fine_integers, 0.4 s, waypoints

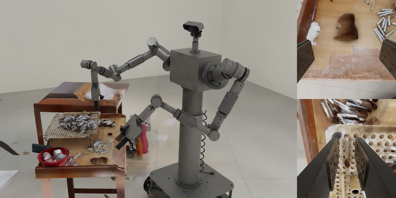R 584 -328 117, 0 -1 -100, 43 90 -1, 18. L 664 185 110, 60 -29 -74, -43 -90 0, 78. Base. Camera 1255 1476 872, -48 -81 -34, -86 51 0
58419,-32844,11698,-6976,-30604,114,1756,66407,18513,10980,27210,-6144,10475,7757,0,0,0

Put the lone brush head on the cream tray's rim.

55556,-31600,16882,-7045,-30662,128,1742,66409,18496,10987,27204,-6143,10479,7778,0,0,2
